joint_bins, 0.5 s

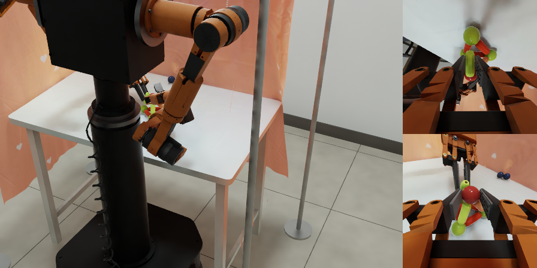R joints 86 -113 -93 -77 41 42 -87, 387 112 89, 56 69 -46, 80 -59 8, 34. L joints -114 -93 96 -68 -51 109 -93, 400 163 73, -38 -70 -61, 92 -32 -21, 17. Camera -1054 -867 1056, 74 39 -55, 47 -88 0

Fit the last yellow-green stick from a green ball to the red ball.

128 128 128 128 128 128 128 99 127 127 134 128 134 127 126 42
